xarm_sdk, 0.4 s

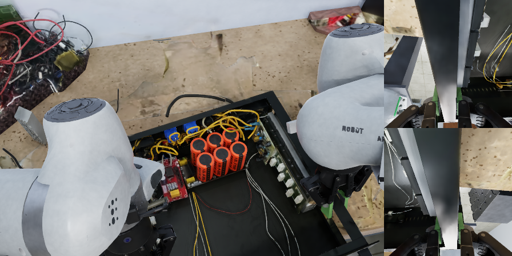R 348 -269 117, -44 -6 -90, 15 -99 -1, 25. L 294 94 124, -42 -7 -91, 17 -99 0, 25. Camera 204 30 771, 48 -9 -87, -19 -98 0
right.set_servo_cartesian([348.1, -269.0, 116.6, -179.3, 26.3, 9.0])
right.set_gripper_position(243)
left.set_servo_cartesian([293.9, 93.7, 124.2, -179.9, 25.0, 9.9])
left.set_gripper_position(241)

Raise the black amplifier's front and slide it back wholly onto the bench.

right.set_servo_cartesian([372.4, -267.2, 111.1, -179.5, 25.9, 9.0])
right.set_gripper_position(0)
left.set_servo_cartesian([322.0, 96.3, 117.3, -180.0, 24.9, 9.6])
left.set_gripper_position(0)
